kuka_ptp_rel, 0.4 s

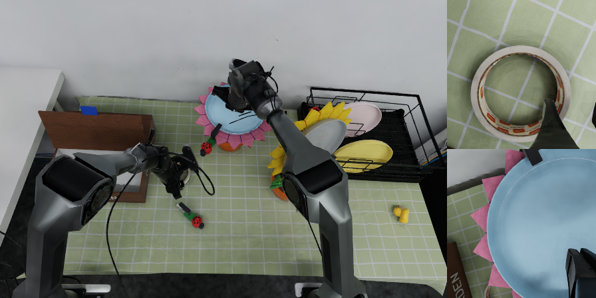R joints 27 130 -124 -10 69 47, 500 -93 229, 35 2 -94, -30 -94 -13, 0. L joints -29 127 -69 -20 28 53, 340 73 36, 6 -19 -98, -93 -38 2, 35. Camera 5 -2 893, 47 -7 -88, -1 -100 8

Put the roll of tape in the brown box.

L: PTP_REL {A1 0.08, A2 1.51, A3 -0.36, A4 -0.76, A5 -1.01, A6 0.90}
L: GRIP(31.5)
